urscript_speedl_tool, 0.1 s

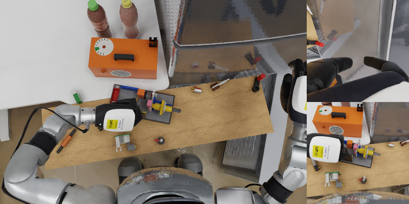R 374 610 220, 1 60 80, -3 -80 60, 21, tips -19 104 186, -18 138 194, -18 100 111, -38 101 108, -57 106 101. L -70 789 156, 33 82 47, 92 -17 -36, 16, tips 10 106 187, 12 137 193, 12 102 112, 31 108 109, 49 113 101. Camera 891, 0 98 21, 100 0 0

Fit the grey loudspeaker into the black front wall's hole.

speedl(in_tool([0.000, 0.000, 0.000, 0.00, 0.00, 0.00]), a=5) # right
rq_move(189) # right
set_thumb([0.000, 0.000, 0.000]) # right
set_index([0.000, 0.000, 0.000]) # right
set_middle([0.000, 0.000, 0.000]) # right
set_ring([0.000, 0.000, 0.000]) # right
set_little([0.000, 0.000, 0.000]) # right
speedl(in_tool([0.000, 0.000, 0.000, -0.02, 0.03, -0.01]), a=5) # left
rq_move(209) # left
set_thumb([0.000, 0.000, 0.000]) # left
set_index([0.000, 0.000, 0.000]) # left
set_middle([0.000, 0.000, 0.000]) # left
set_ring([0.000, 0.000, 0.000]) # left
set_little([0.000, 0.000, 0.000]) # left
